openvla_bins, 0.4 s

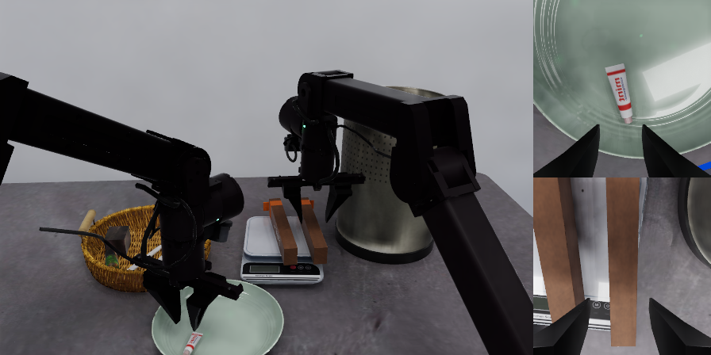R 87 72 885, -1 87 48, 100 -4 8, 45. L -117 206 700, -3 92 40, 89 20 -40, 31. Camera 545, 0 -91 -42

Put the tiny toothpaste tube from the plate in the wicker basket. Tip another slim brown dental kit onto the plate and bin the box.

129 137 129 126 126 127 134 128 131 129 128 121 125 91
